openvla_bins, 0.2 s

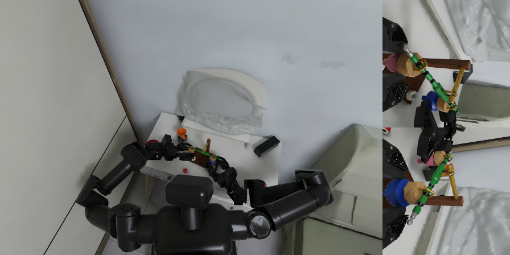R 114 178 1194, -43 -58 69, 90 -37 24, 42. L 5 134 1228, 89 4 45, 26 76 -59, 28. Camera 1175, -2 -57 -82

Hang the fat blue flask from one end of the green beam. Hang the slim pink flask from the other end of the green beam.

124 126 130 128 128 128 0 131 129 127 128 128 128 0
